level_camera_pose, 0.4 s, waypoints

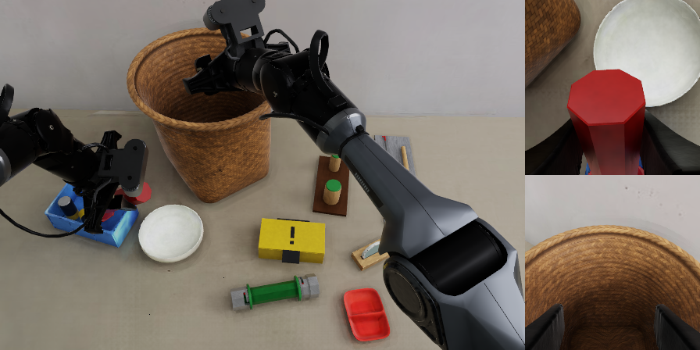R -67 425 565, -48 46 75, 85 0 53, 60. L -222 601 438, 32 91 25, -5 29 -96, 34. Camera 723, 0 78 63, 100 0 0
R483606391452546575585500553060 L445650359532591525495529404034

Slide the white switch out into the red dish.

R484603382448550569585520549060 L446641356524594523478528407000
